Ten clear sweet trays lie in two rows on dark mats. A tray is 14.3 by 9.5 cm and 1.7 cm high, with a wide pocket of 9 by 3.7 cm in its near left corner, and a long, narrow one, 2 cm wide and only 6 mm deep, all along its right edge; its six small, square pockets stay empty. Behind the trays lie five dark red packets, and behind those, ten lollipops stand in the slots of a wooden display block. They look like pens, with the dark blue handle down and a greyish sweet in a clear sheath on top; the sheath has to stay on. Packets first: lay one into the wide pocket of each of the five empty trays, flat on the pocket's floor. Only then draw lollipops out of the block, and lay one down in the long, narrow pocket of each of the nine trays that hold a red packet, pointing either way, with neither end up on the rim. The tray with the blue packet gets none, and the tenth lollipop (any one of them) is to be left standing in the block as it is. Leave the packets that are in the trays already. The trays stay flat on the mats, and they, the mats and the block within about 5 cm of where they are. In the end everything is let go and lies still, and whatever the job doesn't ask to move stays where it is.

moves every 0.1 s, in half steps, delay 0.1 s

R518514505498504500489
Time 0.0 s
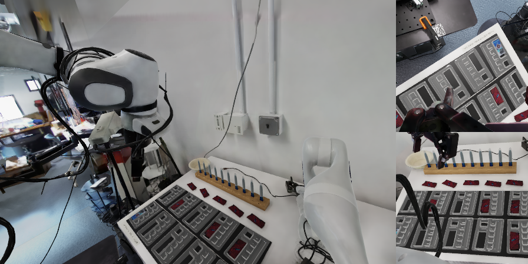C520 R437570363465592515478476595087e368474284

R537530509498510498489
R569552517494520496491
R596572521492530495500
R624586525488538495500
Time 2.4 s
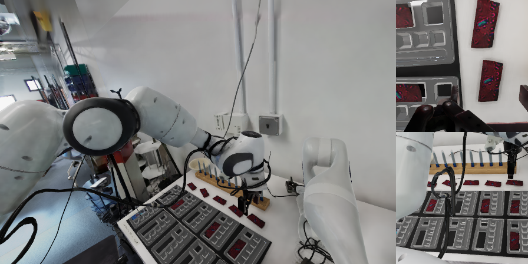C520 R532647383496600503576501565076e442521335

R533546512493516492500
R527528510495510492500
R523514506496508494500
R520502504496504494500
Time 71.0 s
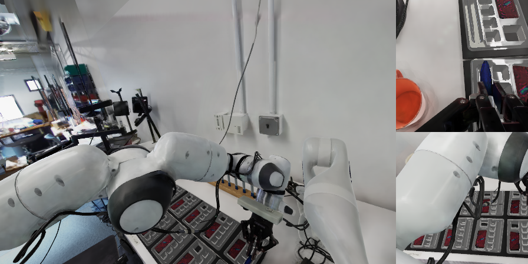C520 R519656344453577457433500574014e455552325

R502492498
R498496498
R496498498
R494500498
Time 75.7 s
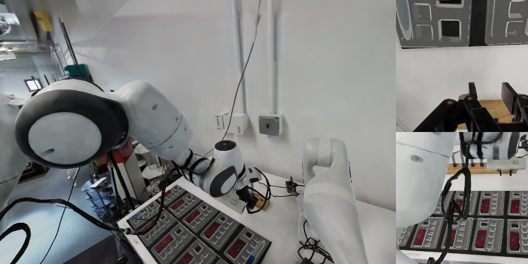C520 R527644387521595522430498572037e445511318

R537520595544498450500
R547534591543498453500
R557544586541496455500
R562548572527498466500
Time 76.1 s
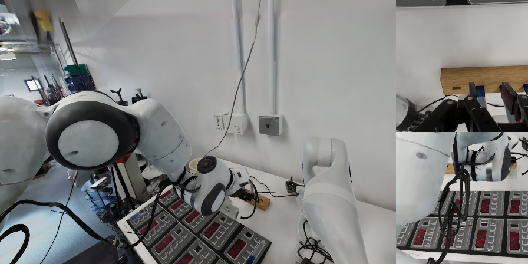C520 R530644399542580543430499572037e446518324

R567546563518498477500
R566538555509498485500
R562526551505500490500
R554522546503498492500
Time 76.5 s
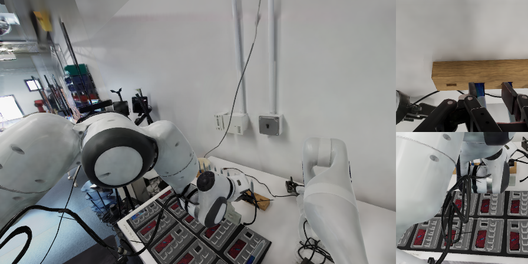C520 R535649406550571550430499571037e450529328

R543524541
R535526533
R531528532
R524524526
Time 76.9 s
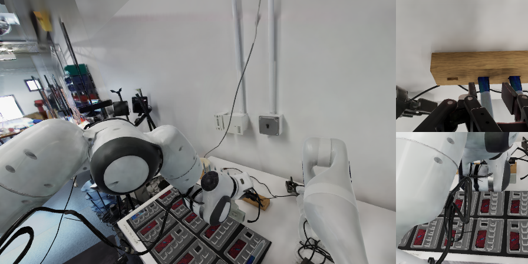C520 R539649409551569551430500571037e451534329

R520522523
R515520519
R513520517
R511518517
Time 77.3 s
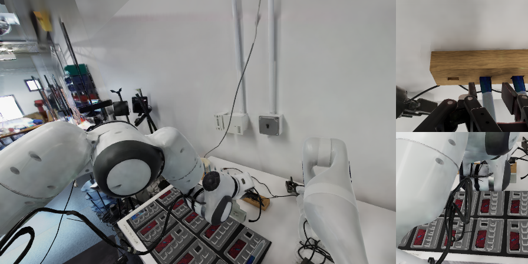C520 R540650410551569551430500571037e451536330

R511514517
R513506515
R511500509
R508496503
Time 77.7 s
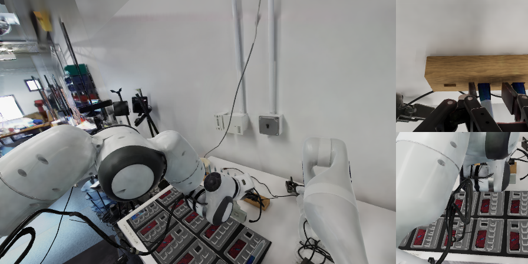C520 R541653412551570551429500571037e451539331

R504494500
R502494498
R500496496
R498498494
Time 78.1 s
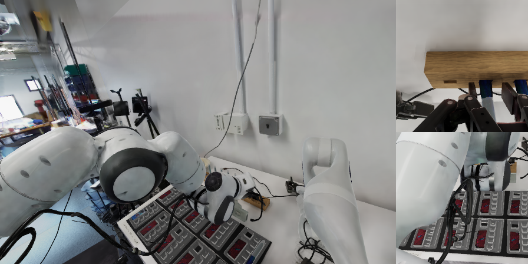C520 R542652413551569551429501571037e451540331

R498498494
R498498494
R498498494
R498498494
R496498494
R496498496
R494498498
R494498498
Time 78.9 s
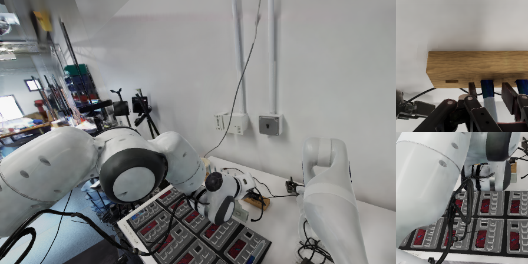C520 R543653412552569551429501571037e451540330

R494498498
R496498498
R496496498
R498496500
hold
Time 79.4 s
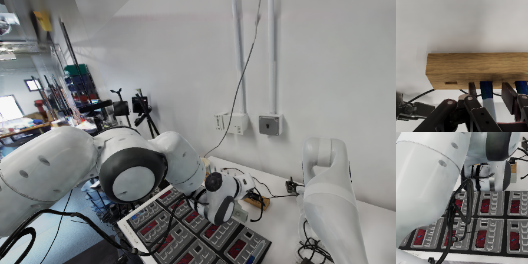C520 R542653412551569551429500571037e451539330

hold
hold
hold
hold
R502500500500500500463
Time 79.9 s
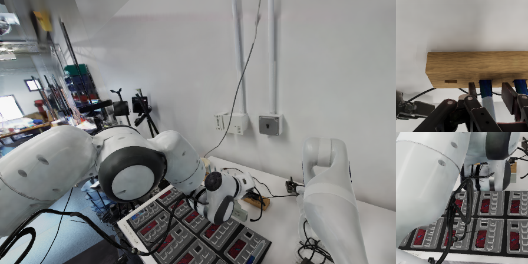C520 R542652412551569551429500571037e451539330

R502500500500500500463
R502500500500500500466
R502500500500500500475
R502500500500500500484
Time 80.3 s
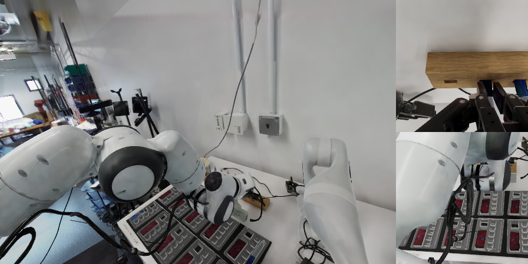C520 R542652412551569551429500571015e451539330

R502500500500500500485
R502496500500500500485
R502494500500500500485
R502480502
R500468502
R500456500
R500446500
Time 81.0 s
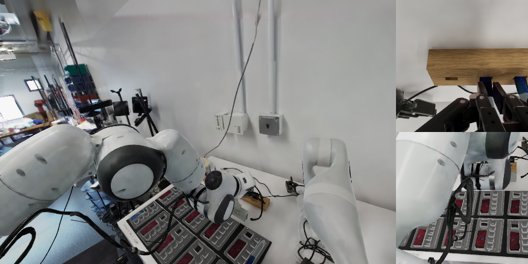C520 R542651412551569551429501571014e451537330

R498442500
R496444500
R479450482494500506490
R461458463489500513490
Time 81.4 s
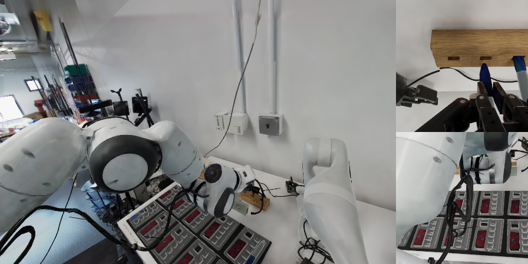C520 R543643412552569551429501571014e450531329

R438468428476500526490
R422472402467500535490
R410476376459500541490
R403478361455500546490
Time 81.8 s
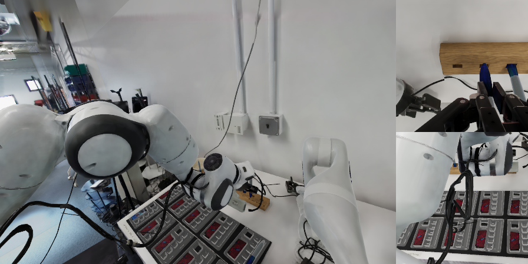C520 R537640404543580542429501571014e447520324

R399482353453498546490
R400488351453496546490
R405494355455494546490
R411498358455494546490
